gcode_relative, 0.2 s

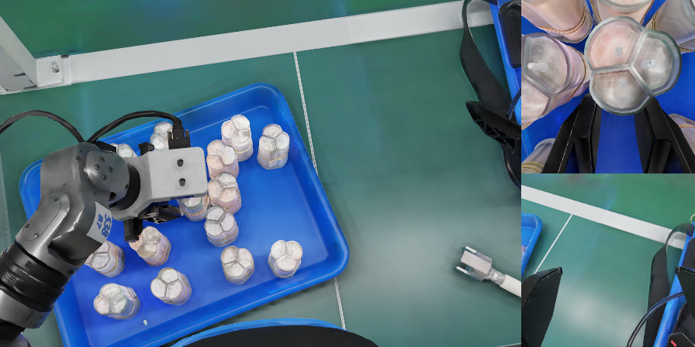R 296 -264 181, 72 35 -60, 40 -92 -5, 82. L 267 83 27, -1 -41 -91, -100 1 1, 21. Camera 101 6 707, 27 -4 -96, -14 -99 0

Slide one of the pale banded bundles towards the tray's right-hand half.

T2 G91 G1 X-0.6 Y-2.5 Z1.1 A0.1 B0.0 C0.2 S19.6
